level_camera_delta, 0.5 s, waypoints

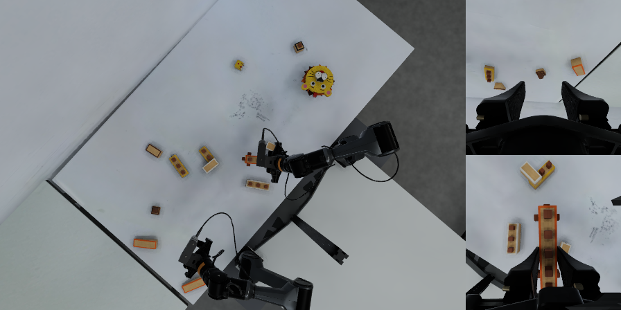R 127 1224 27, -32 94 9, 10 -6 99, 31. L -154 1173 -282, -48 82 30, -51 1 -86, 54. Camera 1340, 0 100 4, 100 0 0

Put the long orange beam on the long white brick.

R496511471496509508469 L500500500500500500501
